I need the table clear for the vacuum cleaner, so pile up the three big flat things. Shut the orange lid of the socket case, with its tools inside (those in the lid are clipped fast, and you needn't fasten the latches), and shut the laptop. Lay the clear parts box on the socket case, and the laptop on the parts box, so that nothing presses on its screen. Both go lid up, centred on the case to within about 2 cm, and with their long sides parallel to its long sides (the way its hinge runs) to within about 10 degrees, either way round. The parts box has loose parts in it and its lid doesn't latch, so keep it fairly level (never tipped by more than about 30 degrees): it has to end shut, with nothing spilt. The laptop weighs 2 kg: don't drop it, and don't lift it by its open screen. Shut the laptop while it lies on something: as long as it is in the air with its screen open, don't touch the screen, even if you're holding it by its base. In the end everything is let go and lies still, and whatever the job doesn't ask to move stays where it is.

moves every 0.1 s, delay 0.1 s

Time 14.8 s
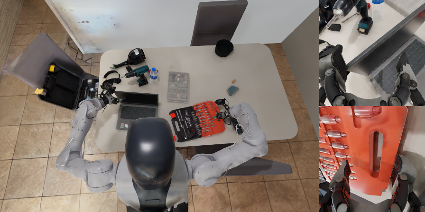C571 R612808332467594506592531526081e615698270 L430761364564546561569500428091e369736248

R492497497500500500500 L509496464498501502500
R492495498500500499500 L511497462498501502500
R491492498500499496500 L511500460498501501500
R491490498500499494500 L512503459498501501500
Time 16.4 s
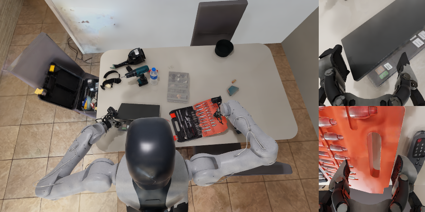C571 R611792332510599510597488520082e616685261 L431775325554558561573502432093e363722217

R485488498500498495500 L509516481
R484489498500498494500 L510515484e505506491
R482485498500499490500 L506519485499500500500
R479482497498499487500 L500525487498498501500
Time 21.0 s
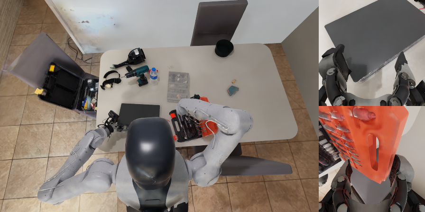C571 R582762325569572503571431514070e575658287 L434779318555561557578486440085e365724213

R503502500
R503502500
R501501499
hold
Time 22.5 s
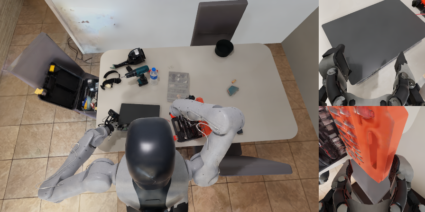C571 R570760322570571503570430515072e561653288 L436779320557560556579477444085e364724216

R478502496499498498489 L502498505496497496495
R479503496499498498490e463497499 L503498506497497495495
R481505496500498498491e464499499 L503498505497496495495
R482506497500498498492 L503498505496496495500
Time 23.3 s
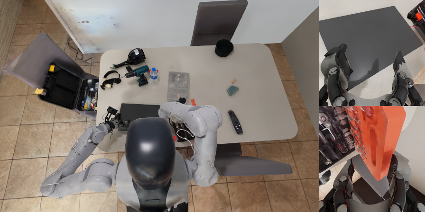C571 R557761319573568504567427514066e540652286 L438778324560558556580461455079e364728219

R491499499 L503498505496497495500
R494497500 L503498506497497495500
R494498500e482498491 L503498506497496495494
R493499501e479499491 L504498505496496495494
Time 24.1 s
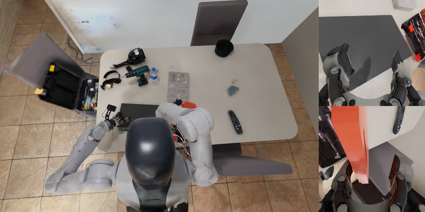C571 R550765317566575503573434517074e533651284 L440777328562556555578447467073e366733222

R486522497499499508505e494506505 L503498505496496495500
R489522499501498506507 L504498505497496495500
R490525499501498506513 L504498505496497495495
R490526498501498506509 L503498506496497495495
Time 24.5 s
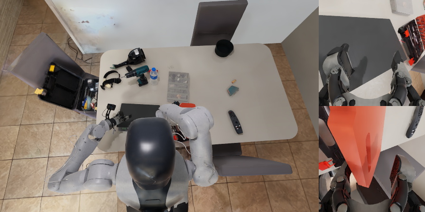C571 R544775315557582504580443519081e534653287 L441776330563555555575440474071e367736223

R491527498502498506509e495512510 L503498506497497495495
R491527498502498505500e491512509 L504499505497497495500
R494523500502498502500 L503499503498498497500
R494522500501498502500 L502499501
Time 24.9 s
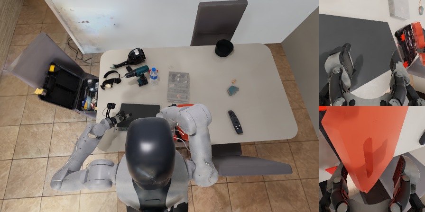C571 R540785315550586507584450520090e533658291 L442776332564554555573435479067e369738225

R496519500501498502500
R497517500501499502500
R496511500
R494506499
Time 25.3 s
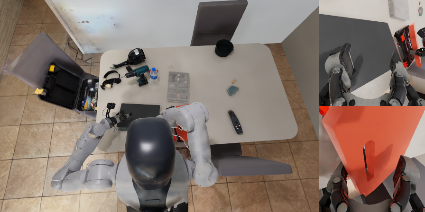C571 R538792314547588508586452520090e532662294 L442776332564554555573435479067e369738225

R491502499
R489500500
R490497501
R489495500
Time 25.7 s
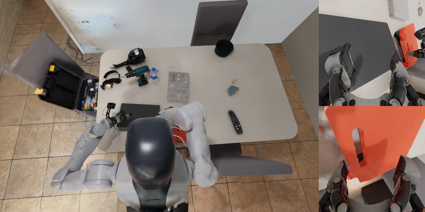C571 R534792313547588508585452520090e532662294 L442776332564553555573435479067e369738225

R490484506503501507500
R491473512505502514500
R498473517506504515500e532470482 L512500508499499499500
R502480518505504514500e529478484 L525501516498498498500
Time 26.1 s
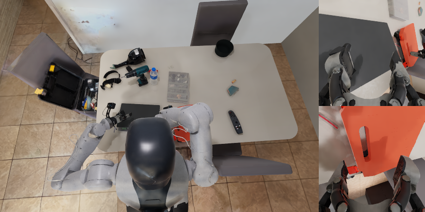C571 R530785315534594510592465516090e539656291 L444776332564554555573434481067e370740227

R506485517504504511500 L530500519
R509490520504503511493 L530499519500500498500
R511495523504503511493 L530500520499499498500
R513497522504504510495 L529500519
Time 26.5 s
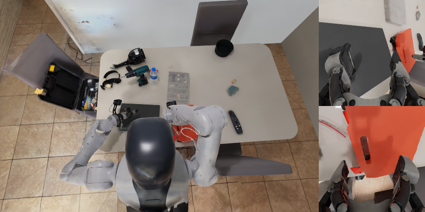C571 R532782322518598513597481511084e550652287 L456776340564553555571432483067e376748236

R513498523504504511494 L530500519499499498500
R515499526504504512495 L530501520499499497500
R515499525503504511500 L529501519499499498500
R515499524503504511495 L529501519499499498500
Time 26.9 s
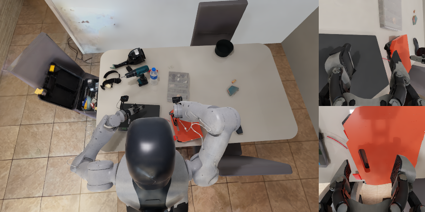C571 R537782330502599516600497506079e562653287 L467777347565552555569429486067e384755246

R515500524504504512495 L531500520499499498500
R516500523503504511500 L528501519498499498500
R515501523503504511495 L528500519499499498500
R515501524504504511495 L529501520499498499500
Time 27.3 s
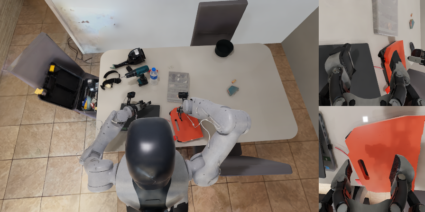C571 R541782339486597521599514502074e573656287 L479777354565552555567427488067e394759255

R515502522503504510500 L529501519499498499500
R515502523503503511500 L529501520499499498500
R515503524503503512500 L530502521499499498500
R516504521503504510500 L527502519499498498500e529504517
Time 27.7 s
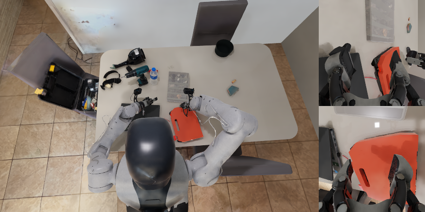C571 R545782348470592525595531499071e582661287 L491778362566551555566425491067e404761263

R516506523503504511495 L527504519
R515506525504504514495 L528506521499499499500
R515506520503504510500e521523500 L521504516499499499500
R515508520502504511500 L519506515
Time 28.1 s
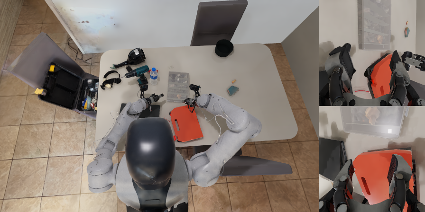C571 R550784356457585531588546496066e591670287 L502779369566551556564424493067e415761270

R513507526503504515500 L521511518
R514508519502504509500 L515508512
R512509516502504508500 L511508511
R508506518503503510500 L510510513
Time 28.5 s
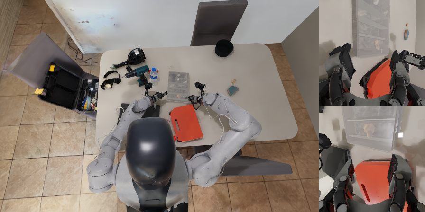C571 R552785364444575536579561495066e596680289 L508782374566550556564423494067e421760274

R513508519503503509500 L511511511
R509506511501502505500 L506506507
R507505509501502504500 L504505506
R505504509501501505500 L505505507
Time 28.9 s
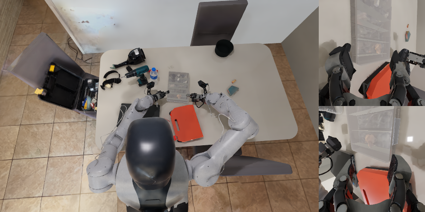C571 R555787369438567540572569495066e598687290 L511785377566551556564423494067e425759276

R507505509501502504500 L505506506
R506505508501502503500 L504505505
R504503507501501503500 L503504505
R504503506501501503500 L503503504
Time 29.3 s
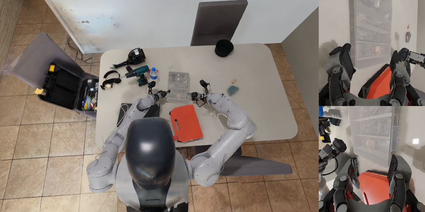C571 R556788372434563542567574494066e599691291 L513787379566551556564424494067e427758278

R505503506501501503500 L502503504
R505503505 L502504504
R504503505500501501500 L502503504
R502502503 L501502502
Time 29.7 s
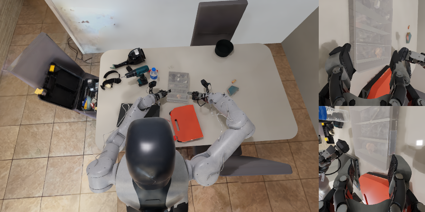C571 R558789374433560543564577494066e599694292 L515788380566551556564424494067e429757279

R501501501
hold
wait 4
R497506495498497501500 L499507492497502500500
R494513490496495503500 L499513484496505500500
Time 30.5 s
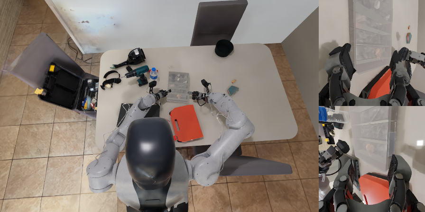C571 R557789374432560542564577494066e598696292 L515789379566551555564424494067e429757279

R493521489495495503500 L500520484495506500500
R494524490495495502500 L501523488495505500500
R493523493497496501500 L502522492497503500500
R493521495 L505518494
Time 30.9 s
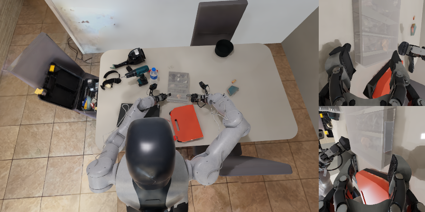C571 R555797370427560534562578494066e596701295 L515797374570554547564423493067e428758278

R491515497 L507513496
R491510499 L508510497
R490505500 L509504498
R490502500 L510501498
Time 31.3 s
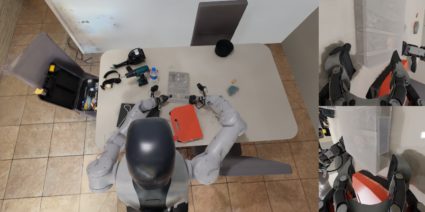C571 R552801370427560534562578494066e595704296 L518801373570554547564423494067e430758278

R491500499 L509497498
R492499499 L508496497
R491498499 L509494496
R489497499 L511493495
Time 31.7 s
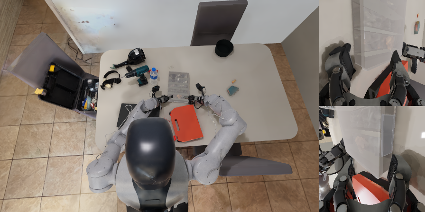C571 R551801370428560534562578494066e594704296 L519801373568555548565424495067e431758278

R490497499 L512493494
R491497499 L512493494
R491495499499498502500 L511491495499502498500
R491493499498498502500 L511489495498502498500
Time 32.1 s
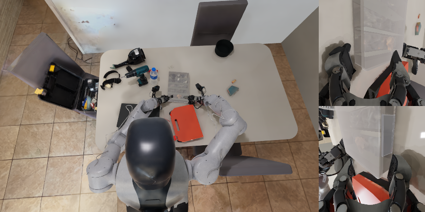C571 R551801369428561533563578493067e594703297 L519801373568556548566425495067e432758278

R491490502497499503500 L511486497496502498500
R491487504497499503500 L511483498496502498500
R491486504497499502500 L511482499496502498500
R491486504497499502500 L511482499496502498500
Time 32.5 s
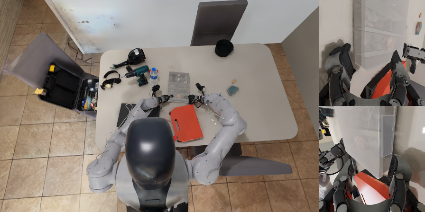C571 R551799369428562529562577488067e594702297 L519799373567559544566425500068e432756280

R491488504498499502500 L510483499497502498500
R491490504 L510485498498502497500
R491493503 L510488497499502497500
R491494502 L510490497500501497500
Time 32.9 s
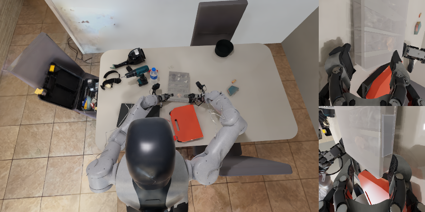C571 R551797370428563528562577487067e594701297 L519796374567561542566425502068e432755281

R491495502 L511491496
R492496501 L511491496500502497500
R492496501 L511492496500502498500
R491496501 L511492496500502498500
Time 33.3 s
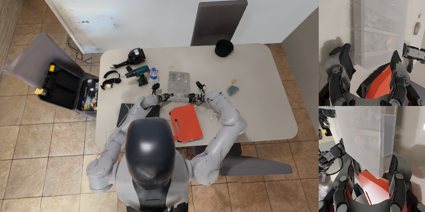C571 R551797370428563528562577487067e594701297 L519796374567561542566425502068e433755281

R491496501 L511492496500502497500
R491496501 L511492495500502497500
R491496501 L510492495500502497500
R491496501 L510492495500502497500
R491496501 L511492495500502498500
R491496501 L511492495500502498500
R491496501 L510492495500502497500
R491493502498499502500 L511488496499502498500
R491490503497499503500 L512485497498502498500
R491487504497499503500 L512482498497502498500
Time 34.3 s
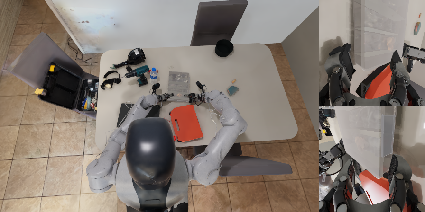C571 R551795371427564526562577485067e594701297 L520795374567562541567426504068e433754282

R491486504497499502500 L512481498496502497500
R491486502497499502500 L511481496496502497500
R491486501497499503500 L511481495496501497500
R491487499497499503500 L512482493496501498500
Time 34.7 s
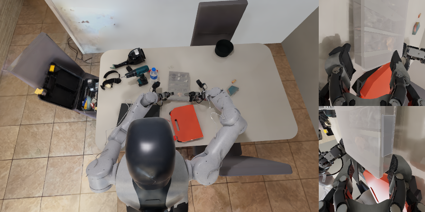C571 R551792371427564522561576480067e593700297 L520792374566565538567426509068e434752284

R492488498497499502500 L513482491497501498500
R492488496497498502500 L513483489497502497500
R493489494497498503500 L513484486497502497500
R493490492498498503500 L512486485498501497500
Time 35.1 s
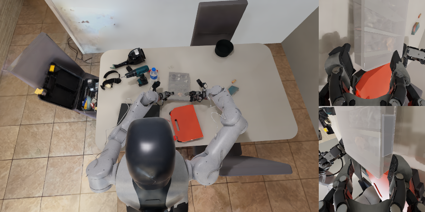C571 R552789369427565518562575477068e594698296 L520789372565567536568427513068e434752284

R493492491499498503500 L512487484498501497500
R493493490499498502500 L513488483498502497500
R493493489498498502500 L513488482499502497500
R493494488498498502500 L513489481499502497500
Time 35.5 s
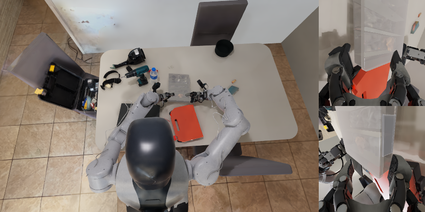C571 R552787366426565516562575476068e595696295 L521787368565568535567428516068e433754283

R493495487499498502500 L512490480499501497500
R493495487499498502500 L512491481499501497500
R494494487499497503500 L512491481500501497500
R494494488499497503500 L512491481
